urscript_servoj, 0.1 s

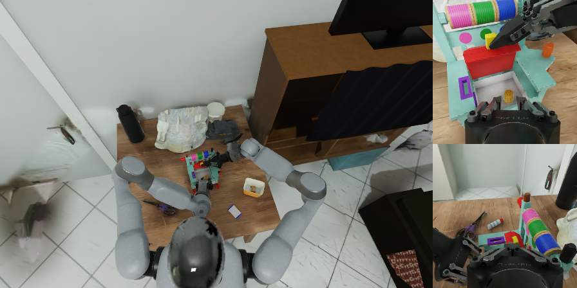R joints 19 54 -75 79 62 -4 -50, 512 35 195, -6 83 -56, 100 7 0, 0. L joints -21 -68 96 -117 -121 -28 -74, 479 15 99, 74 -4 -67, -6 -100 0, 29. Camera -81 -37 1403, 52 0 -86, 3 -100 2
servoj([0.3318, 0.9393, -1.3026, 1.3702, 1.0891, -0.0687, -0.8657]) # right
rq_move(255) # right
servoj([-0.3696, -1.1933, 1.6697, -2.0358, -2.1101, -0.4952, -1.2933]) # left
rq_move(183) # left

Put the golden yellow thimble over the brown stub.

servoj([-0.3636, -1.1938, 1.6711, -2.0202, -2.1121, -0.4892, -1.2801]) # left
rq_move(185) # left
